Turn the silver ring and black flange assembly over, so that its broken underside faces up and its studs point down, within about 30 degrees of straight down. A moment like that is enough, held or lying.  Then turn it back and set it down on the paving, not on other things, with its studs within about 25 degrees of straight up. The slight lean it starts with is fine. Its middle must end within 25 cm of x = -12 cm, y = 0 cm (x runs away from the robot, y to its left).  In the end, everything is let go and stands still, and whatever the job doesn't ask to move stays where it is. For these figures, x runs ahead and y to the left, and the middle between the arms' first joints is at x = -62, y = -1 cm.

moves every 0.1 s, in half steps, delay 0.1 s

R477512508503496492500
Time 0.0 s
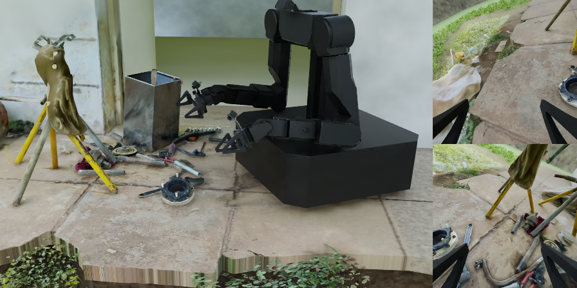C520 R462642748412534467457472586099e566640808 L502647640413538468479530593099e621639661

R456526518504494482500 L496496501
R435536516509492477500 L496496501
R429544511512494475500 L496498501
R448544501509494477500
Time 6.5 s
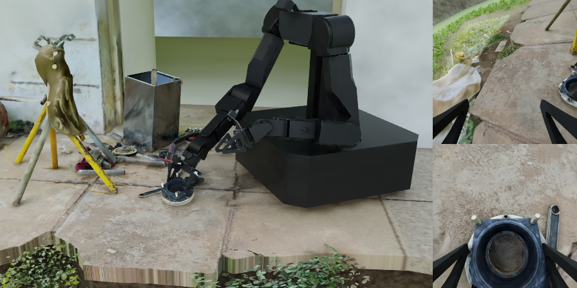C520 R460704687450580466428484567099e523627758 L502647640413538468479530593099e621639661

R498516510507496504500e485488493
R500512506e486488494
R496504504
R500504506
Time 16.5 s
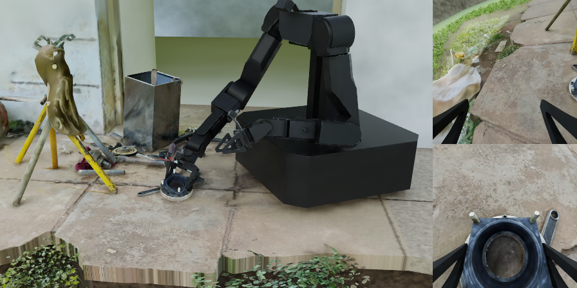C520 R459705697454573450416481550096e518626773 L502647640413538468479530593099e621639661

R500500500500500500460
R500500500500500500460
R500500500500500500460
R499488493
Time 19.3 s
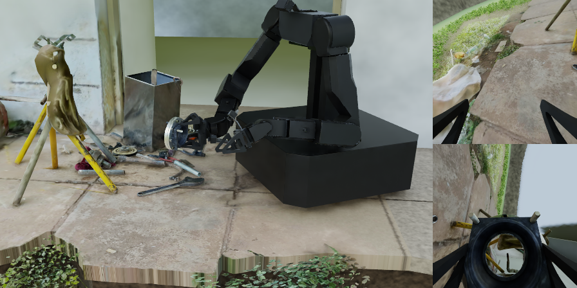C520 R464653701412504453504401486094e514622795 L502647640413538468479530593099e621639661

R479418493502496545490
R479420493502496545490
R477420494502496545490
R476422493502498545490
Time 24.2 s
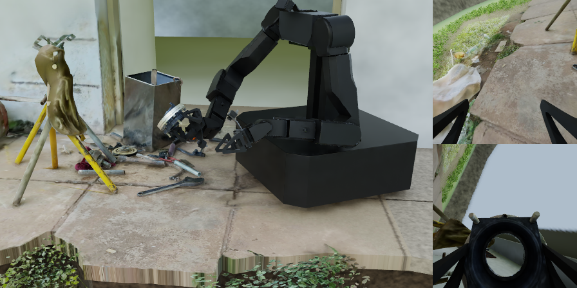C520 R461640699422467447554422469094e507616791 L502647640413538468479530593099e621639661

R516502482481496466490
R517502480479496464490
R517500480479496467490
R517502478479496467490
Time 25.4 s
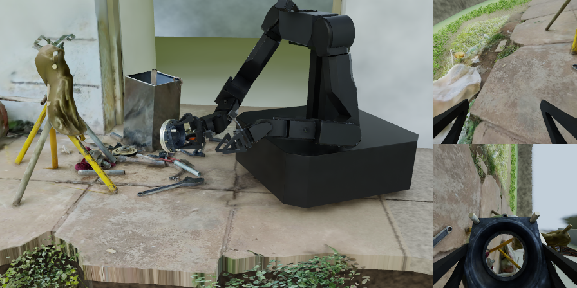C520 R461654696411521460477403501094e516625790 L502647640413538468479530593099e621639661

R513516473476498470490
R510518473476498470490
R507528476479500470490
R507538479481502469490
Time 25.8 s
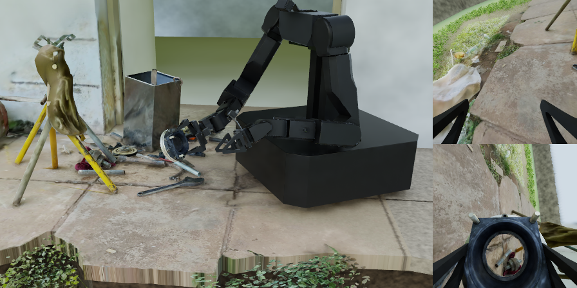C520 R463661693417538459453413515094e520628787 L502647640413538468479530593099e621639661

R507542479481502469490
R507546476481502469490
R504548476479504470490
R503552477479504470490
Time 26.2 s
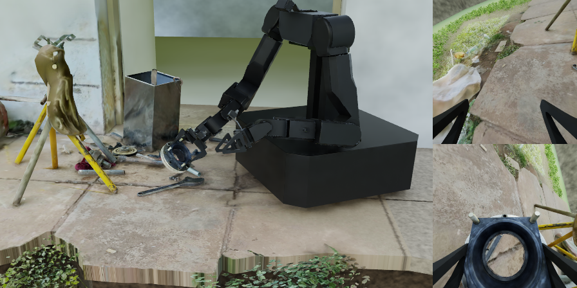C520 R463672692427555459433431528094e523630784 L502647640413538468479530593099e621639661

R504558479481504469490
R503564480482504470490
R502566479482506470490
R499538479487502484490
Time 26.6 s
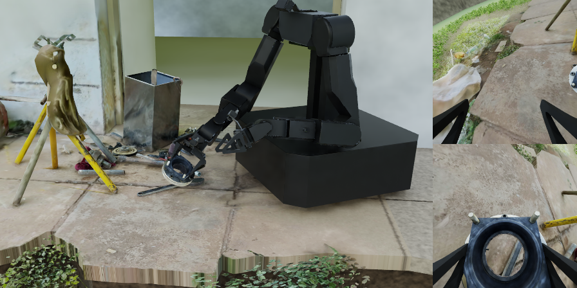C520 R464687691440567457420454539094e525631779 L502647640413538468479530593099e621639661

R492528480487502487490
R485520476482502487490
R483522474483504486490
R489508477490500496490
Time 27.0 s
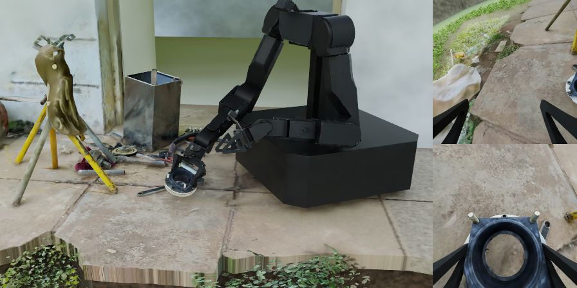C520 R464697691449573455417470546094e525631774 L502647640413538468479530593099e621639661

R492506480493498499490
R490504479490498498490
R489502477489498497490
R489496474489498500490
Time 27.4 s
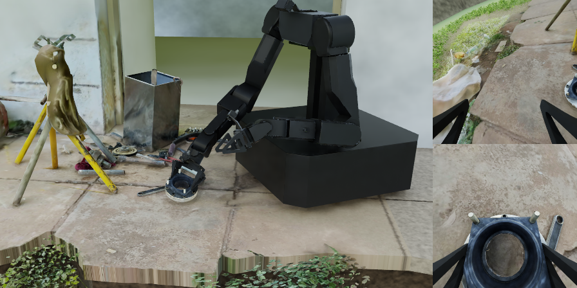C520 R464703691453576455416477549094e524630770 L502647640413538468479530593099e621639661

R488494476490498501490
R488488476491498503490
R492492477494496506490
R495496480494496506490
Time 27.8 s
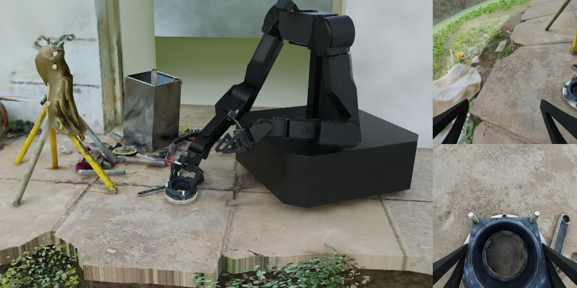C520 R463705690455576454416481551094e522628768 L502647640413538468479530593099e621639661

R496502482496496504490
R500504486496496504490
R503504489497496503490
R507504493
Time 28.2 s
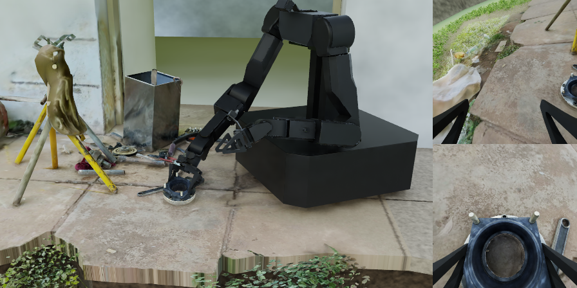C520 R462705689454575452416481551094e521627765 L502647640413538468479530593099e621639661

R507504493
R507504493
R507504493
R509504494
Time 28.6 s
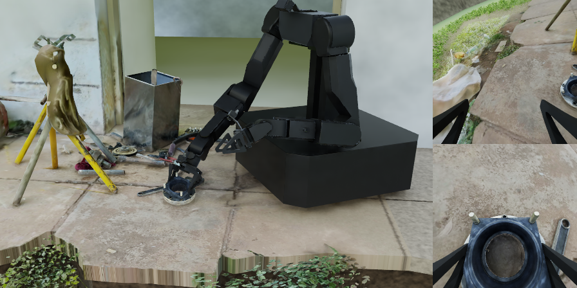C520 R462705689454574452416481551094e521627765 L502647640413538468479530593099e621639661

R507502496
R507502496
R507504496500496500514
R507504496500496500506
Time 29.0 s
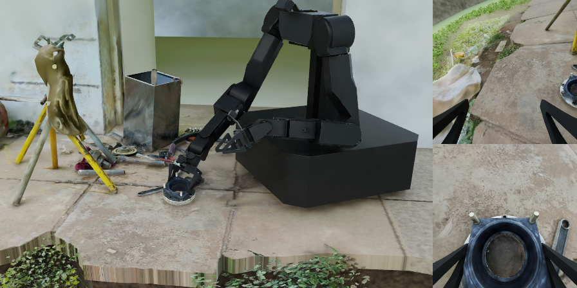C520 R462705688454574451416481551094e521627765 L502647640413538468479530593099e621639661

R504502499500498500506
R510510507
R517528523506500497500
R515530524506502497500
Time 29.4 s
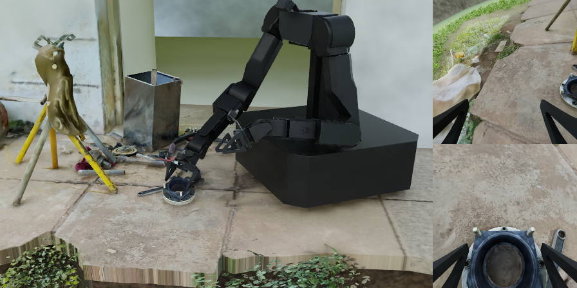C520 R460701684453571448416480550098e520626764 L502647640413538468479530593099e621639661

R515526519
R510490507
R510462502
R514424494
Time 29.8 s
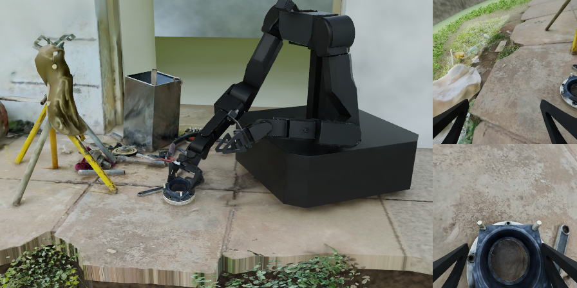C520 R463702686454574451416481550099e522628765 L502647640413538468479530593099e621639661

R513392485494498503500
R513382479489498506500
R506390489489500506500
R500436503493502504500
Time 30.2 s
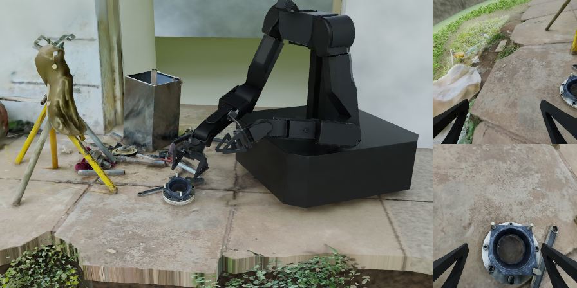C520 R468687684455575451415481549099e526631773 L502647640413538468479530593099e621639661

R494472506496502504500
R491492506
R491498508
R491498508
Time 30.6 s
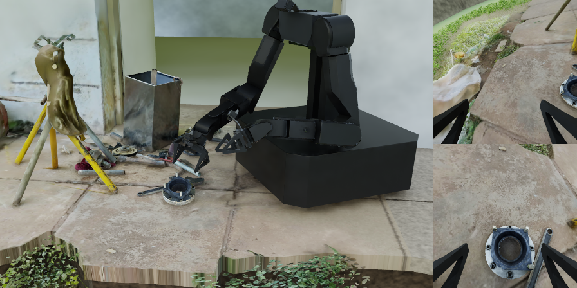C520 R468681684455573449415481549099e527632776 L502647640413538468479530593099e621639661

R491498508
R493498507
R496498504
hold
hold
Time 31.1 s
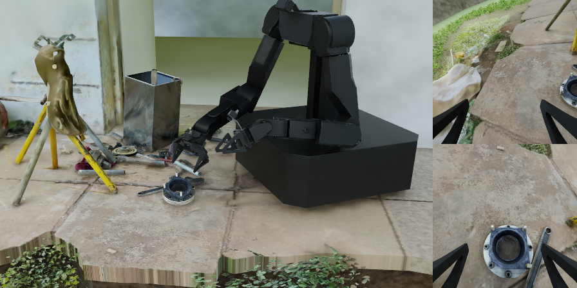C520 R468681685454573450415481550099e527632776 L502647640413538468479530593099e621639661

hold
hold
hold
hold
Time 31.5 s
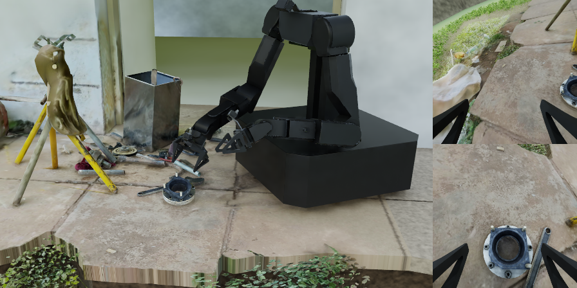C520 R467681685454573449415481550099e527632776 L502647640413538468479530593099e621639661

hold
hold
hold
hold
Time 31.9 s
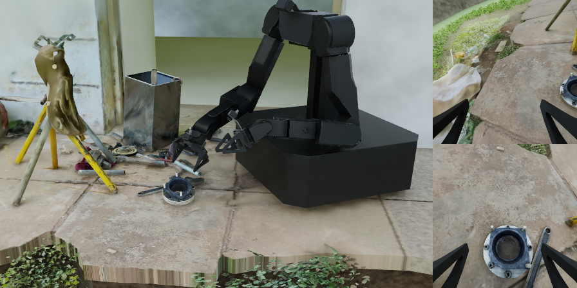C520 R467681685454573450415481550099e527632776 L502647640413538468479530593099e621639661

hold
hold
hold
hold
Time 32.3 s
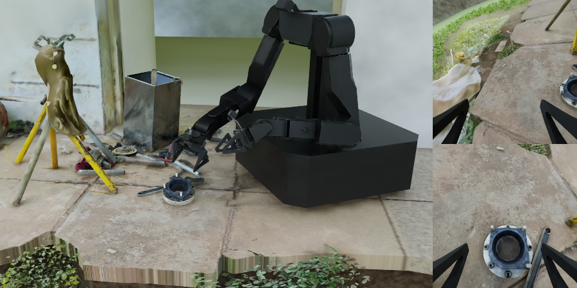C520 R467681685454573450415481550099e527632776 L502647640413538468479530593099e621639661

done
